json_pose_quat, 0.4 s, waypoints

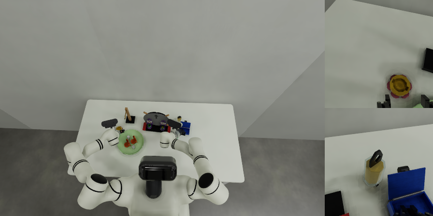R 446 -186 24, 51 -42 -75, -48 -87 16, 10. L 432 282 61, 48 12 -87, 26 -97 0, 55. Camera -86 -41 1330, 49 0 -87, -2 -100 -1
{"right": {"position": [0.446, -0.186, 0.024], "rotation": [0.158, 0.914, -0.206, 0.313], "gripper": 0.010}, "left": {"position": [0.432, 0.282, 0.061], "rotation": [0.031, -0.959, -0.125, -0.254], "gripper": 0.055}}

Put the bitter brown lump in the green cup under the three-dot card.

{"right": {"position": [0.446, -0.185, 0.050], "rotation": [0.157, 0.914, -0.205, 0.313], "gripper": 0.003}}
